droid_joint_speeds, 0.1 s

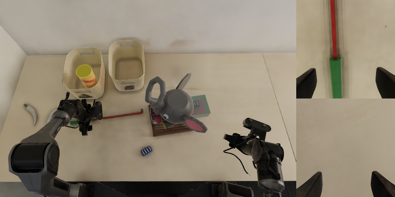R joints -12 53 -35 -2 56 10, 177 -344 161, 30 -14 -94, -40 -92 0, 57. L joints -1 100 -53 0 42 83, 306 296 60, 10 1 -99, -99 -14 -10, 72. Camera 21 8 915, 42 1 -91, 0 -100 -1

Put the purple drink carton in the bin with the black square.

[0.00, 0.00, 0.00, 0.00, 0.00, 0.00, 0.41, -0.52, -0.31, 0.59, 0.29, -0.74, -0.81, 0.25]
